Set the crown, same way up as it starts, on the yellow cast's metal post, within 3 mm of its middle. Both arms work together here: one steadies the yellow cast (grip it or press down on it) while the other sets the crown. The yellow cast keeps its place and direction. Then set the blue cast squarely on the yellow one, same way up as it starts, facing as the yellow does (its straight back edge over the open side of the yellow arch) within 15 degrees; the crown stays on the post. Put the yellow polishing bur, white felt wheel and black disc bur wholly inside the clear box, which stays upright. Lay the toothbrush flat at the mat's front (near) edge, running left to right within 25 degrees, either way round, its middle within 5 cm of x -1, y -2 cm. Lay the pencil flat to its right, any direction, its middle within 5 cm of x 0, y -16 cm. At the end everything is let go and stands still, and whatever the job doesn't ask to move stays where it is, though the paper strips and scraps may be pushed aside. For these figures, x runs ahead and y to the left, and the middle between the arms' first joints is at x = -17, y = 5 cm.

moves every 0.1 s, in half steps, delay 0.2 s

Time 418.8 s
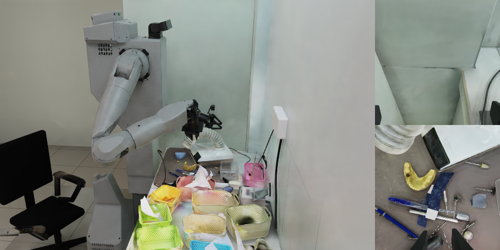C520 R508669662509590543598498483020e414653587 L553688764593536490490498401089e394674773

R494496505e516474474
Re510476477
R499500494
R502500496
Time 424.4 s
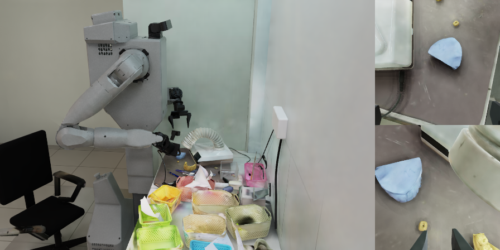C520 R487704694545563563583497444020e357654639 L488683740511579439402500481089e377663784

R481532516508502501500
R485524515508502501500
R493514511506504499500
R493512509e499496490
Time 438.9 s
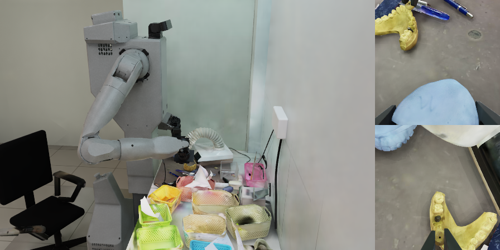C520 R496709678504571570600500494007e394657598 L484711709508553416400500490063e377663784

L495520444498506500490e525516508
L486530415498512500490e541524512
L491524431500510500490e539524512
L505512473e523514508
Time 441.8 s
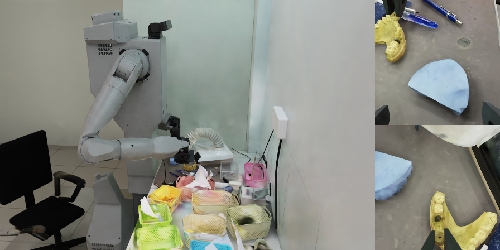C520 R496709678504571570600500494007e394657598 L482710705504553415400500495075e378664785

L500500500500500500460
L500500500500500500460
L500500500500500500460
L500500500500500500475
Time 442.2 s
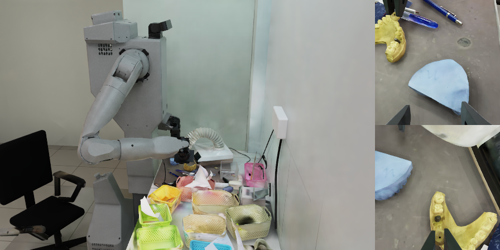C520 R496709678504571570600500494007e394657598 L482710705504553415400500495033e378664785

L500500500500500500493
hold
hold
hold
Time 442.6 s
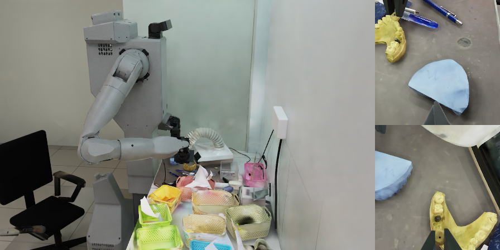C520 R496709678504571570600500494007e394657598 L482710705504553415400500495000e378664785

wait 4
L506500495499500494500e500500500
L519500488496496478500e496498500
L534496477488492461500e492494501
L535486468481490454500e490492501
L527478467478490456500e488492501
L516474474480490464500e488492503
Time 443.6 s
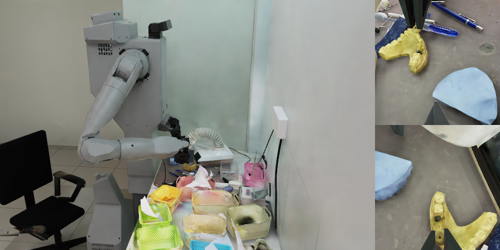C520 R496709678504571570600500494007e394657598 L488708703518545413403520490000e377663785

L506480483486494475500e492494503
L497492492493498491500e496496502
hold
hold
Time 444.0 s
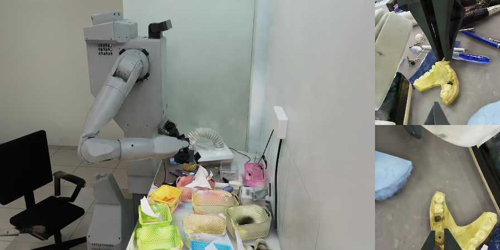C520 R496709678504571570600500494007e394657598 L492703698532527409411540480000e376662784

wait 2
L500502496502504498500e504504504
L503506488503510494500e518512500
L510510475505516485500e534524497
L521512466504522480500e550534493
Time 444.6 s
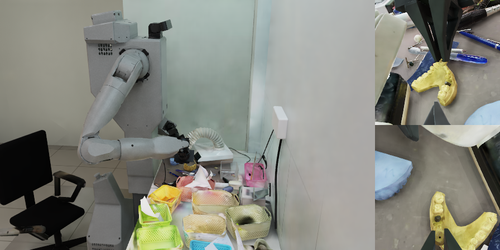C520 R496709678504571570600500494007e394657598 L491704697531528409410541481000e376663784

L525512463506526475500e560540492
L527516465508528475500e564540492
L523514470508524477500e560534492
L522512476506520481500e550526493
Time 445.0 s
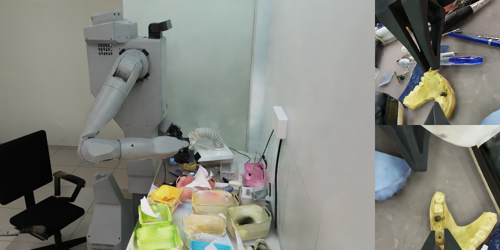C520 R496709678504571570600500494007e394657598 L493707691520528406415552497000e384668783

L515506485505514489500e532518495
L509504493502506496500e516508496
L506498497
hold
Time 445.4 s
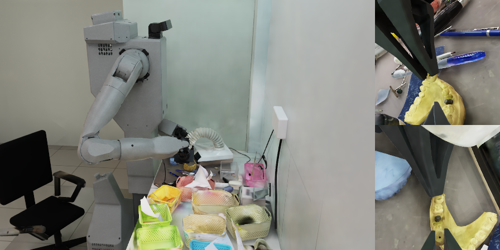C520 R496709678504571570600500494007e394657598 L496709687511530405421561510000e392673782

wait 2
L500504496e502500504
L497514494e510502517
L495520494e512502521
L498516502e510502515
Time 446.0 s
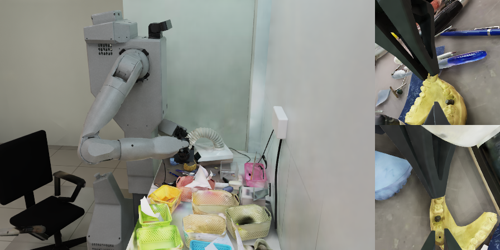C520 R496709678504571570600500494007e394657598 L496710686511530405421561510000e393673783

L504504504
L504500502
L506498501
hold
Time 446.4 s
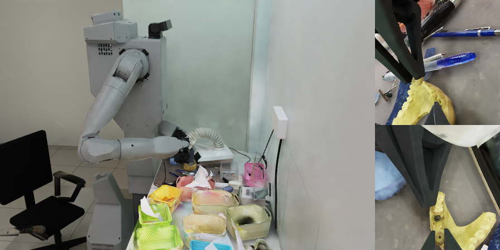C520 R496709678504571570600500494007e394657598 L494713685510530405421561511000e394673785

hold
L500504502
L500504502
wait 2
L500514500
L500518500
L500516500
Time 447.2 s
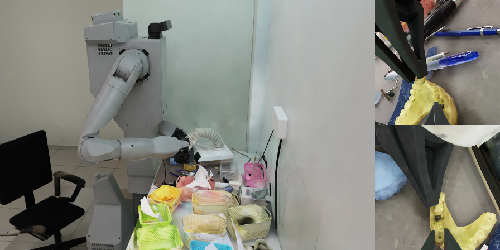C520 R496709678504571570600500494007e394657598 L495712685510529405422561510000e394673785

L498512500
L498508500
L498508500
L498506500
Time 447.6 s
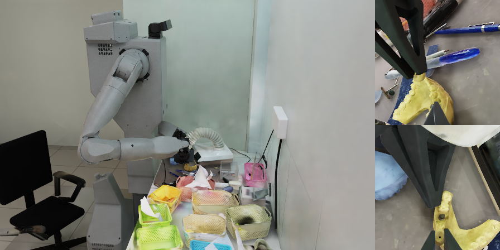C520 R496709678504571570600500494007e394657598 L495713685511529405422562509000e395673785

L498506500
L498506500
L498506500
L498506500
L498504500
L498504500
L500504500
R501506510
R504510516 L498502500
R506510518 L498500500
R507506513
R507504507
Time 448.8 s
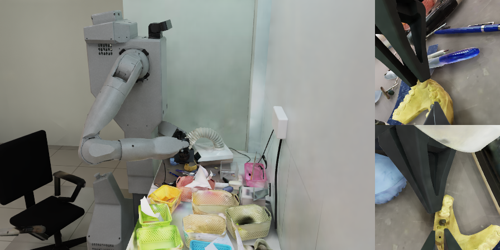C520 R496710680504571570600500494007e395658599 L495713685511529405422561510000e395673785

R503506510
R501510510
R501512510 L500502500
R503506506
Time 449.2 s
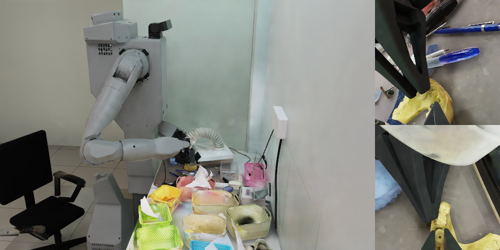C520 R497711682504571570600500494007e396660600 L495714685511529405422561510000e395673785

hold
hold
hold
hold
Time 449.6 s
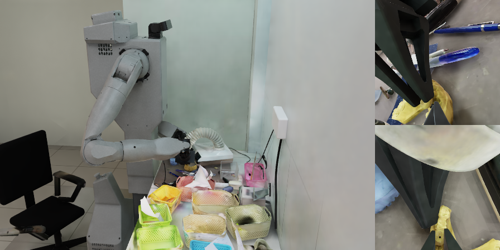C520 R497712683504571570600500494007e396660601 L495714685511529405422561510000e395673785

R498506502
R498512502
R498516500
R498518500
R498516498
R500500500500500500500
hold
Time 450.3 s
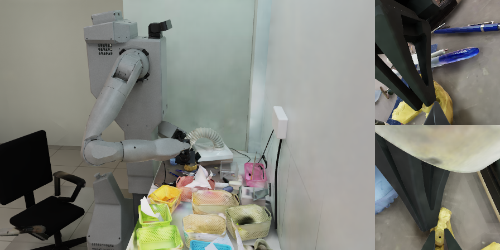C520 R497713684504571571600500495007e396661602 L495714685511529405422561510000e395673785

R498500500
R498502498
R497492490
R494482482498502502500
R495492490 L500498500
R494504501
R497510506
R495508507
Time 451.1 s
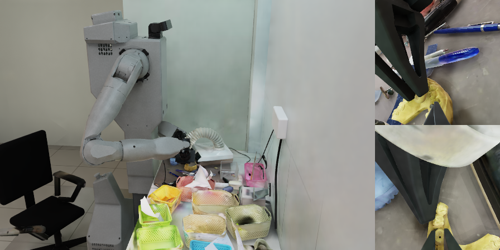C520 R497711682505571570600500493007e396660601 L495714685511529405422561510000e395673785

R498504502 L500498500
L500496500
hold
hold
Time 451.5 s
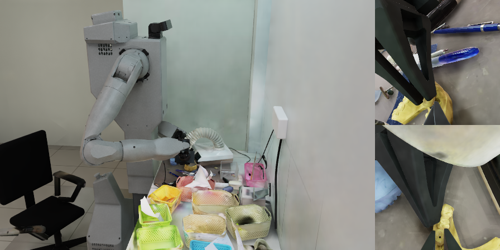C520 R496712683504571570600501494007e396660601 L495714685511529405422561510000e395673785

hold
L502498500
R502494498
R506488495 L500500500
R504494502 L500502500
R503502506
R501506506 L500504500
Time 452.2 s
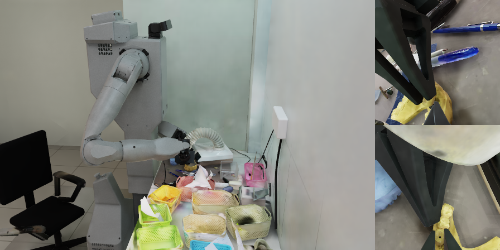C520 R496712683504571570600501493007e396660601 L495714685511530405422561510000e395673785

R500504504 L500504500
L500506500
L500506500
L500506500
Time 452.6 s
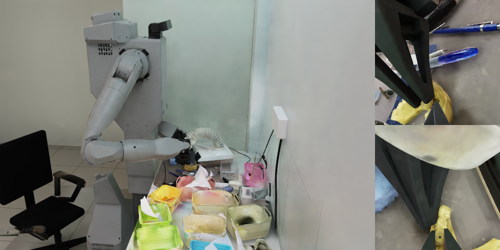C520 R497713683504571570600501493007e396660601 L495714685511529405422561510000e395673785

L500506500
L500506500
L498504502
L498504502
R498504502 L500502500
R498510502
R498514500
R500516498
R500500500 L500500500
R500500500500500500500
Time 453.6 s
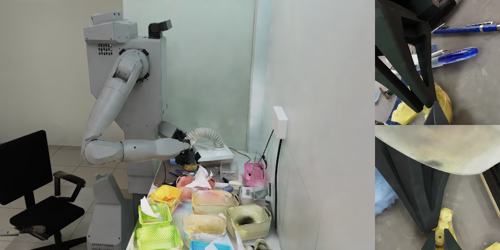C520 R497713684504571571600500494007e396661602 L495714685510529405422561510000e395673785

hold
hold
hold
R501492490
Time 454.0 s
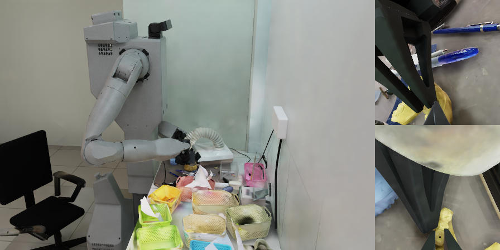C520 R497713684504571571600500494007e396661602 L495714685511529405422561510000e395673785

R500482480498502500500
R499488490 L500498500
R498500498
R497508508
R497508508
R500502504
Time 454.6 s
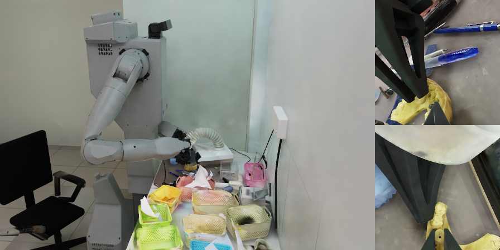C520 R497712682505571570600500494007e396660601 L495714685511530405422561510000e395673785

L500500500
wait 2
L500502500
R502504500 L500504500
R502508500 L500504500
R502514498 L498506500
R500500500 L498506500
R500500500500500500500 L498508500
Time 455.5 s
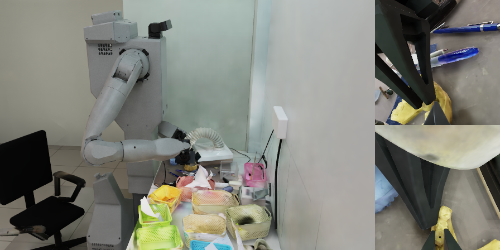C520 R497713683504571570600500494007e396661602 L495714685511530405422561510000e395673785

L498506502
L498508502
L498506500
R501490490 L500504500
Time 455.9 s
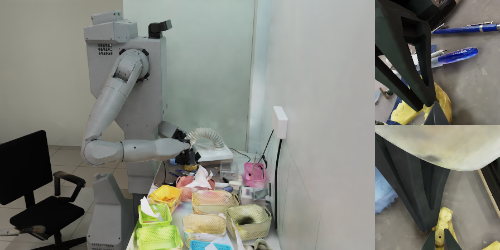C520 R497713684504571571600500494007e396661602 L495714685510529405422562510000e395673785

R502480482 L498504500
R499488490
R498500498 L500502500
R495512509
R495510509
R498504504 L500502500
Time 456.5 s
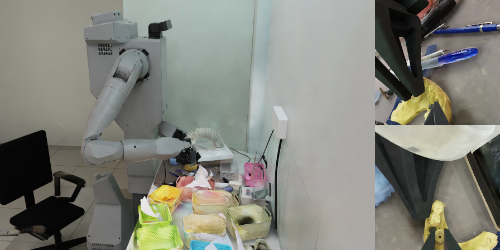C520 R498712682505571570600500494007e397660600 L495714685510529405422562510000e395673785

L500500500
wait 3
R495490490
R492480481
R488482479
R484488483
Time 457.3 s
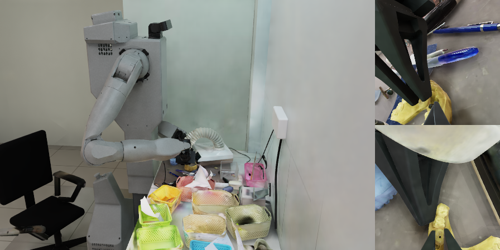C520 R498712682504571571600500494007e396660601 L495714685511530405422561510000e395673785

R485494489
R489496495
R494498497
R496498498 L500500500
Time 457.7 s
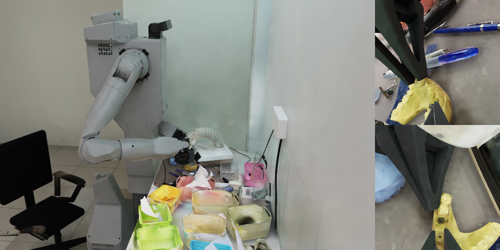C520 R496710679505571570600500494007e395658599 L495714685511530405422561510000e395673785

R496498500
hold
L500502500
hold
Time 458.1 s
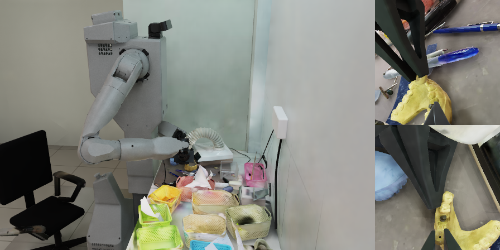C520 R496710679504571570600500494007e394657598 L495714685511530405422561510000e395673785

L500492500e496498500
L502476500502496500500e492496503
L504468500e490494505
L500472500e494496503
L498490502
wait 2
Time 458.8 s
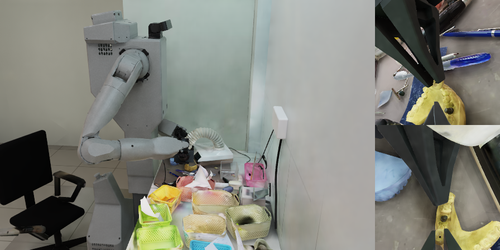C520 R496710679504571571600500494007e394657598 L496709685513531406422562509000e394673785

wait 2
L508500499498496500500e502500500
L520500502498490500500e504502500
L524500504500490500500e506502499
L514500503e504502500
L506500501
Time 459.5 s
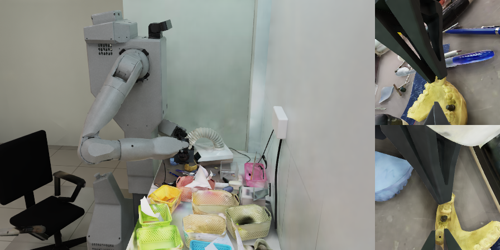C520 R496709679504571571600500494007e394657598 L498710685516530406421561506000e394673785

L504498500
L504498500
L504498500
L504498500
L504498500
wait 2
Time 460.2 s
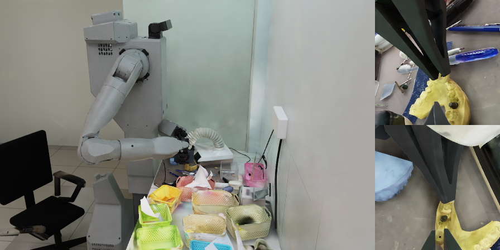C520 R496709679504571571600500494007e394657598 L498710686517531406421561506000e394673785

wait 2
L502504500e497500494
L502512500e496500482
L502516500e494500478
L498508496e494500484
L498500496
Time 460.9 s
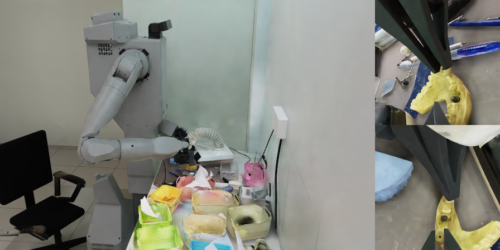C520 R496709679504571571600500494007e394657598 L500711686518531407421561505000e394673784

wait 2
L496500498
L496500498
hold
L494502501e494498501
L484504502e486494501
L480504504e484492502
L486504503e488494501
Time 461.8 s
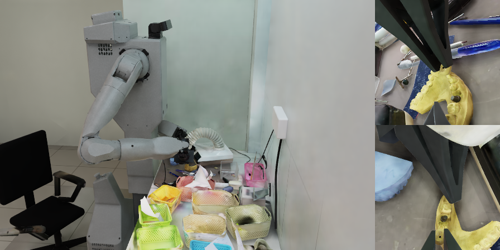C520 R496709679504571571600500494007e394657598 L499712686518531406421561505000e393673782

L494502501
hold
hold
hold
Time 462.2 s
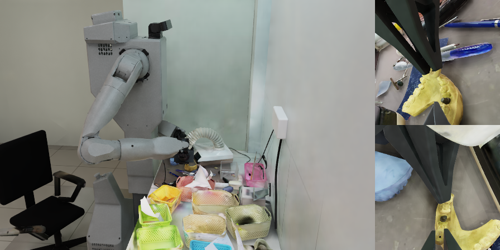C520 R496709679504571571600500494007e394657598 L497712686518530406421561505000e392672783

L502500502e502502500
L510498499e508504499
L512496499e510506501
L508496499e508504501
L506496499
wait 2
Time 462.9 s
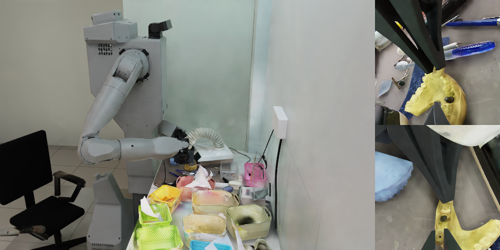C520 R496709679504571571600500494007e394657598 L498712686517531406421561506000e392673782

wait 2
L504502500e502502500
L504508500e504502500
L502510500e504502500
L500508500e502500500
L500504500
hold
